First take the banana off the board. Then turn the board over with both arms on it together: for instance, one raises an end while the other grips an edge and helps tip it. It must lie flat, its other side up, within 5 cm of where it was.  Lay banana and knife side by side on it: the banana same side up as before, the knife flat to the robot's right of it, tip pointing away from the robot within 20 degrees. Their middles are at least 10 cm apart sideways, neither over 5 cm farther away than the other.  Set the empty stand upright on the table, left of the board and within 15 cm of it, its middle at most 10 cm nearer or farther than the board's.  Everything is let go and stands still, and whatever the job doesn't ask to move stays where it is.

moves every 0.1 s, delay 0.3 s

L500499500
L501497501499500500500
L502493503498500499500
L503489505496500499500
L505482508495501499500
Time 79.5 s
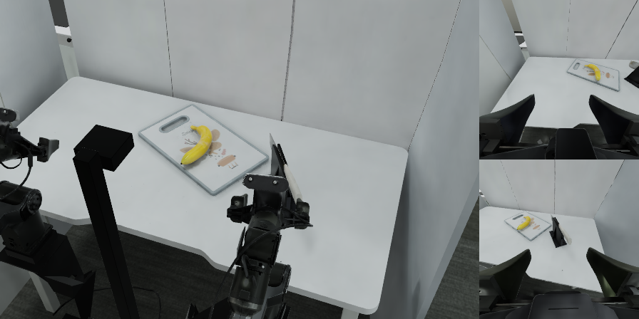C542 R516693431515546587599496485100 L381695484527550582595499469100

L507478511494501498500
L509476514494501498500
L511475518493500497500
L514473522492500497500
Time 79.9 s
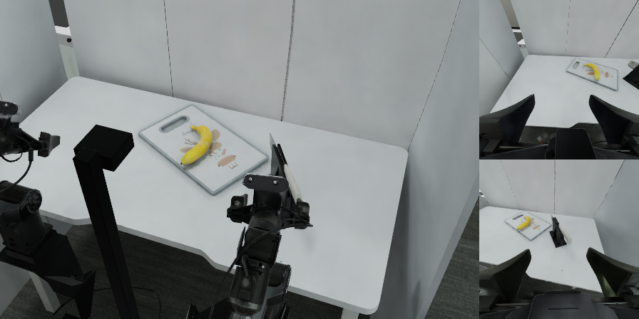C542 R516693431515546587599496485100 L382692486528554579595497469100

L518472527491500497500
L522473532491500498500
L527475536491500498500
L532478540490500499500
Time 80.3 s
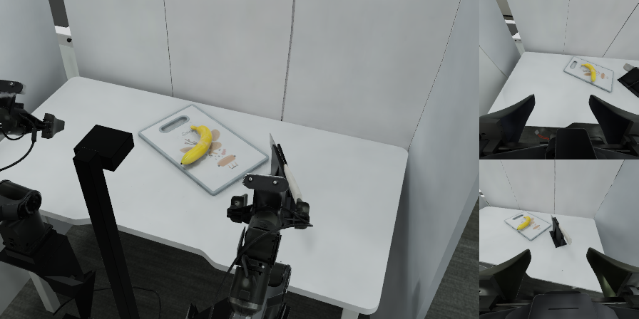C542 R516693431515546587599496485100 L386686491529561573595493468100

L538482544490500499500
L543487547491500499500
L548493548491499500500
L553500549491499500500
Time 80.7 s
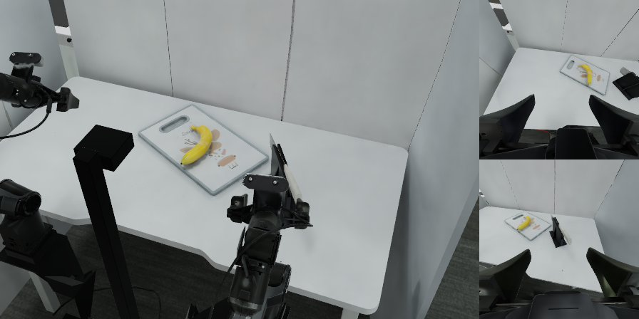C542 R516693431515546587599496485100 L394679502529570565595489469100

L558506549491499500500
L561514547491499501500
L565522544492499501500
L566527540493499501500
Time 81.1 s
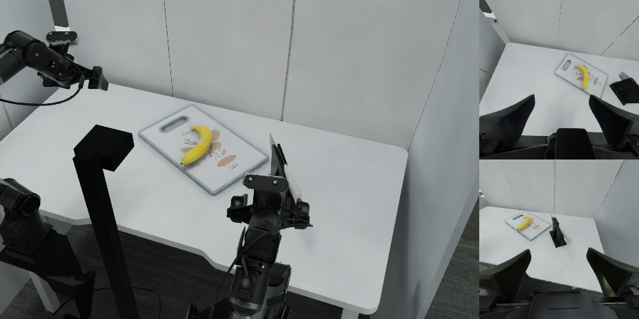C542 R516693431515546587599496485100 L409679517527579554595487472100

L566534536493499502500
L565539531494499502500
L563544525494499502500
L561547520495499502500
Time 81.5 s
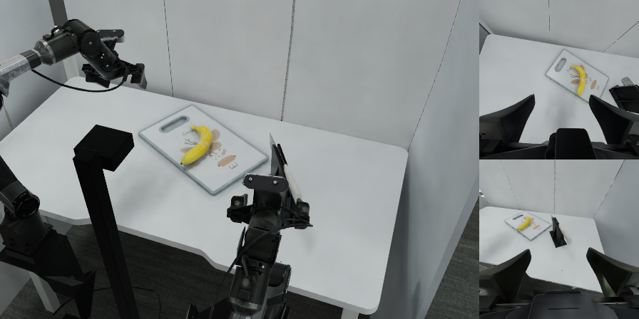C542 R516693431515546587599496485100 L429690531523587544596488474100

L557549516496499503500
L553549512497499503500
L548547508497499502500
L542544505498499501500
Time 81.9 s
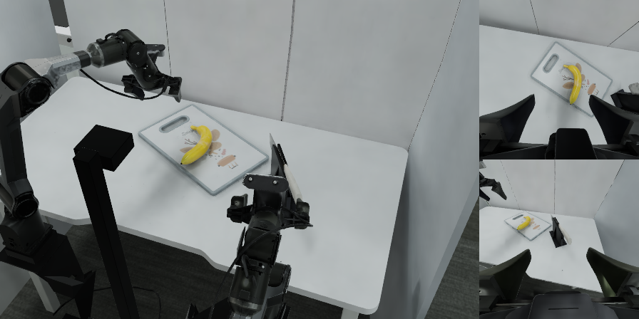C542 R516693431515546587599496485100 L451709539517592535597491476100

L537540502498499501500
L532534501
L526528500500499500500
L520519500500500500500
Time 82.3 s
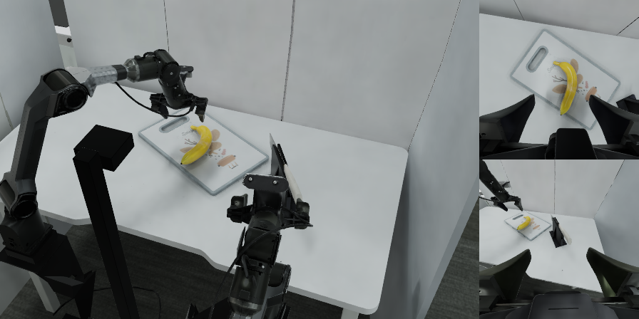C542 R516693431515546587599496485100 L462725540512594530597495477100

L515510501
L510502502
L507498501
L506496501
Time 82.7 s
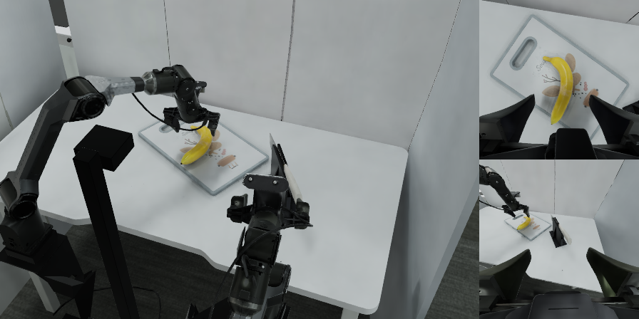C542 R516693431515546587599496485100 L469735540509595528598497478100

L505496501
L505496501
L505497501
L504497501
L502499500
hold
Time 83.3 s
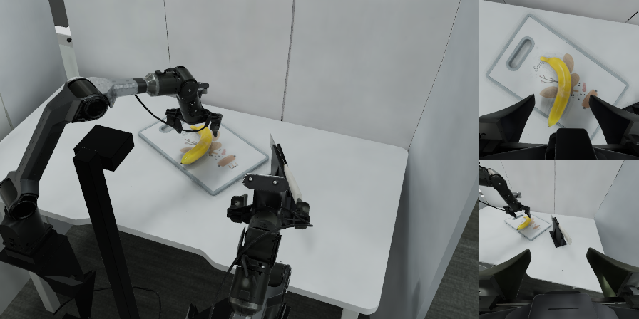C542 R516693431515546587599496485100 L470736540510595529597497478100

hold
hold
L503511503501503502481
L504522505502507504481
L505531506502510505471
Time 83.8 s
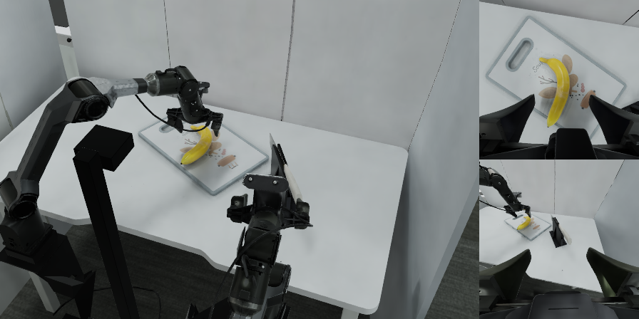C542 R516693431515546587599496485100 L471736540510595529597496478100

L506534507502511506480
L505529506501508504489
L505524506501505502500
R504500514501502505500 L504514505
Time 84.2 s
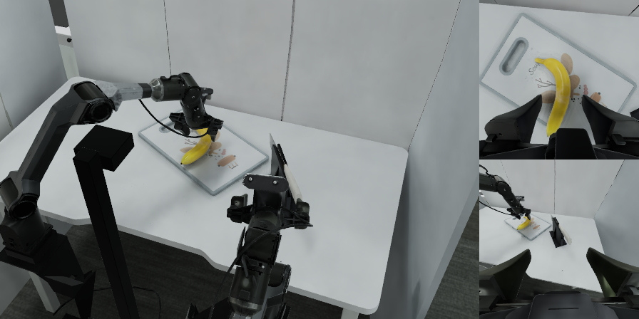C542 R516693431515546587599496485100 L472743541509595530596500472068

R509500529502505509500 L503508504
R513500541503507513500 L502504504
R510499531503505509500 L501502503
R510498532503505510500 L500501503500501500460
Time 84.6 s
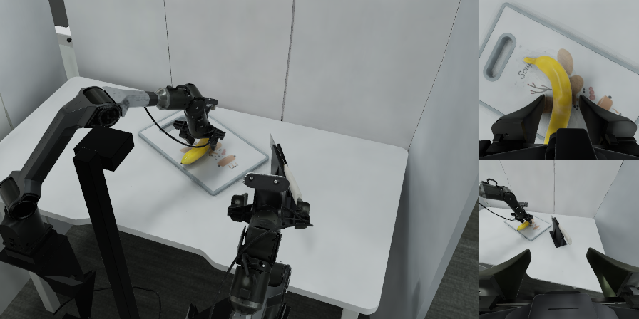C542 R517693433515547587599499483100 L473751542507595530594503467062

R511499536503506511500 L500500502500501500460
R513499543503507513500 L500500502500501500460
R510499531503506509500 L499500502500500500465
R511498531503506509500 L499500502500500500466
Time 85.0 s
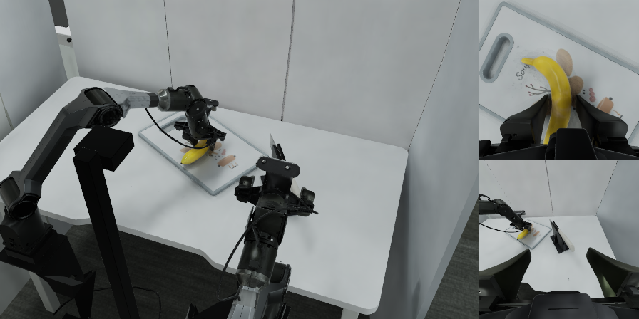C542 R520693444515547587597511478100 L473752543508595530594503467042

R512500535503507511500 L499500502500500500466
R515500542504508513500
R512497531504506510500
R505495522506504509500
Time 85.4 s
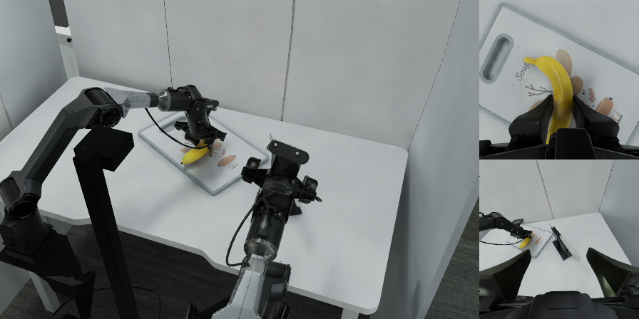C542 R523694455514548587593523473100 L473752543508595530594503466034

R498495516507502509500
R494496515507502510500
R492499515507501510500
R487503518506500513494 L492488505500502500490
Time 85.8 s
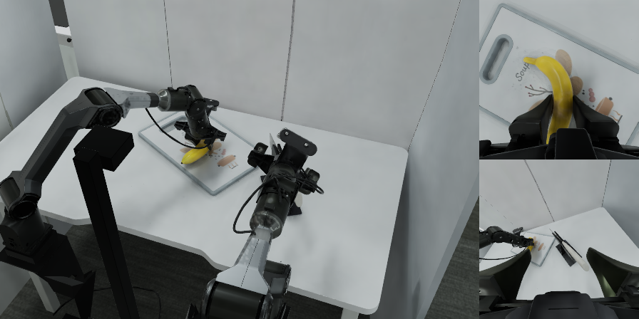C542 R525694464513547588588536468100 L474752543508595530594503466034

R483504521506500515494 L484477511500505500490
R482504522505500516500 L479470514500506500490
R479505523504500517500 L472469518500506500490
R476507525503500517500 L467474518499505501490
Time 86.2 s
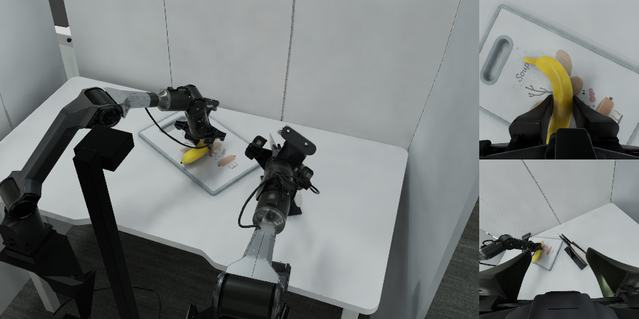C542 R521694469507542591582549471096 L473751544508595530593503464034

R475508526502500516500 L465479517498505501490
R473509527501501515493 L463484518498505501490
R471509527500501515493 L462487519499505501490
R469508528500502514500 L462489520499505501490
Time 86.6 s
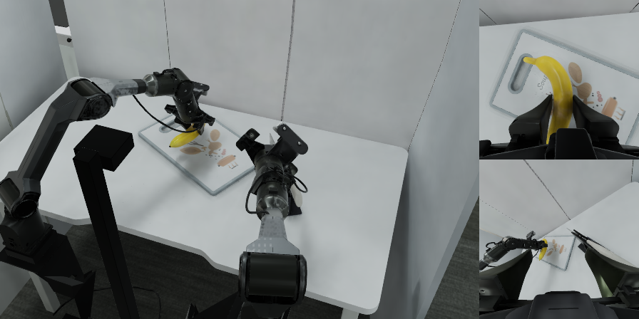C542 R513696476498539592572564474094 L465742551512595530591502458034

R480503521500502509500 L474492513499503500490
R480503521500503508500 L476493513499503500490
R476506523500503508500 L473494515500503500490
R470507527500504509500 L469494517500505500490
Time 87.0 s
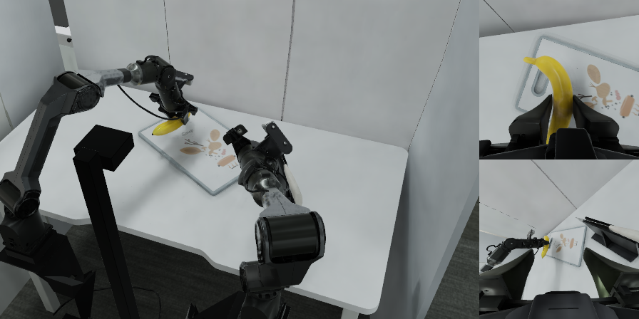C542 R503700484491540591560575473088 L453739559512595528589502454034

R478505521500504506500 L474494514500503499490
R478505521500505505494 L474495516500503499490
R474508522500506505494 L473496517500503499490
R469510525500506506500 L470497520500505499490
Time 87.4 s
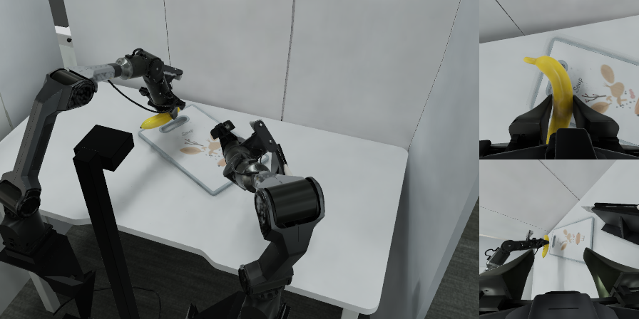C542 R494704491489541590552580470088 L445738564513595527587502450034

R478507520501505505500 L477497515500504499490
R478507520501507505500 L475500517500503499490
R474509521502509504500 L474504518500503499490
R468512524502510505500 L471506520499504499490
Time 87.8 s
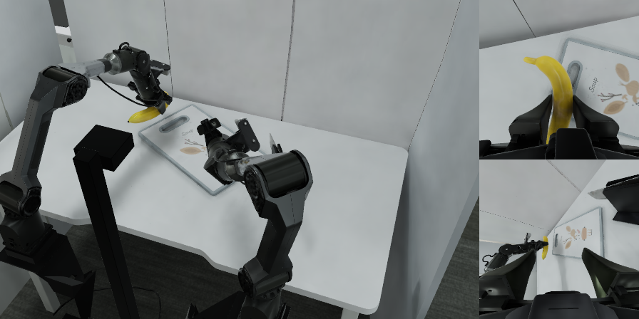C542 R485707497491542590545582466082 L436738570515595526585501447034

R478509518502508503500 L478504515499504499490
R478509517502510504493 L476507516499504500490
R475510519503512505493 L474511516499505500490
R470513521504513506500 L472514517499506500490
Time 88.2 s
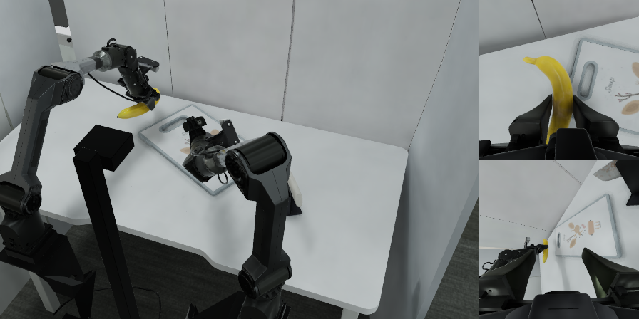C542 R476711504496541591538585463082 L427739577516595526583501444034

R471514519505514506500 L472520516499506499490
R475513516505514506500 L475522514499506499490
R480510513504513505500 L481521512499506499490
R485508511504511504500 L487517511500505499490
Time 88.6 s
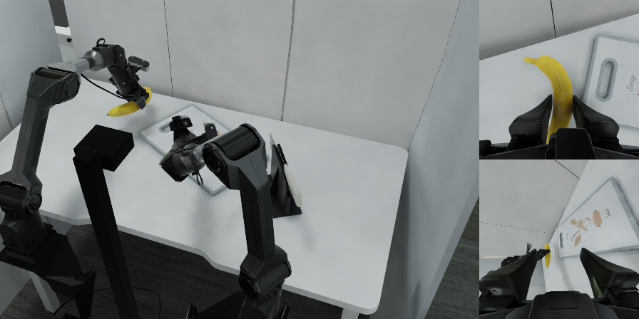C542 R466715510504539592528588461076 L418743583518595525580501440034

R492505507503508502500 L494508507500503499490
R493505505503507502494 L498504504
R493505505503507502494 L501502501
R492504505503507502500 L502502500
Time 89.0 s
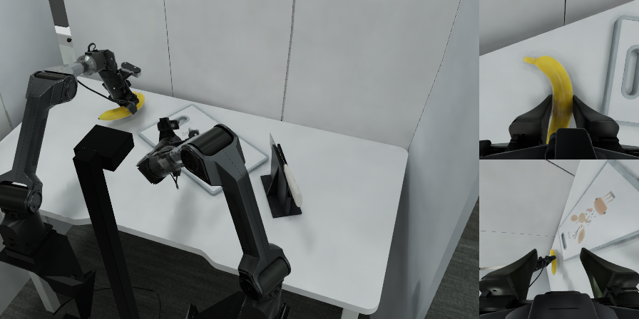C542 R459719514514536592518591462076 L411751587519596522576500435034

R493504505502507502500 L502502500
R494503504502506502500 L502503500
R495503504502506501500 L502503500
R495504503502505501500 L502503499
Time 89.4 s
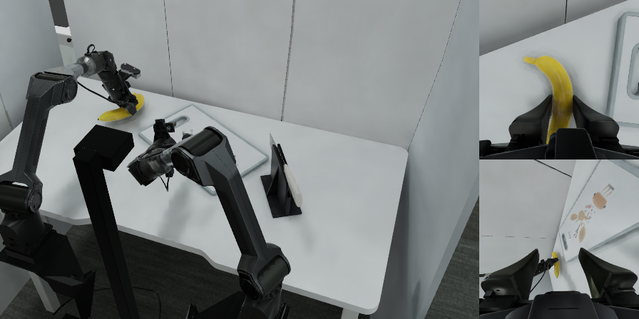C542 R456721516519534592512592463070 L411752587520595522576500434034

R495504503502505501500 L502503499
R497502502502504500500 L501502499
L501502498
L501502497
